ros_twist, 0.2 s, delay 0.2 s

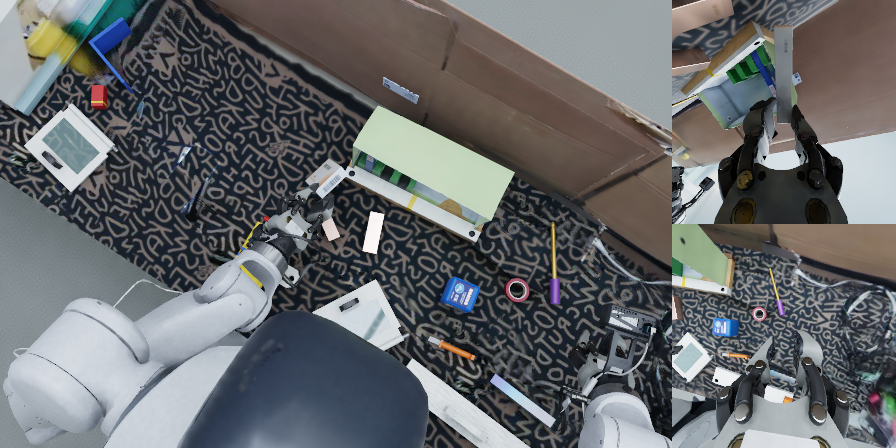R 399 -345 215, 60 16 -79, 26 -97 0, 24. L 378 173 138, 94 -4 -34, 19 88 43, 18. Camera 185 14 1272, 14 9 -99, 53 -85 0

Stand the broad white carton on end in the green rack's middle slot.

right_twist: {linear: {x: 0.000, y: 0.000, z: 0.000}, angular: {x: 0.00, y: 0.00, z: 0.00}}
right_gripper: {position: 0.025}
left_twist: {linear: {x: 0.032, y: -0.082, z: -0.015}, angular: {x: -0.51, y: 0.27, z: 0.07}}
left_gripper: {position: 0.000}
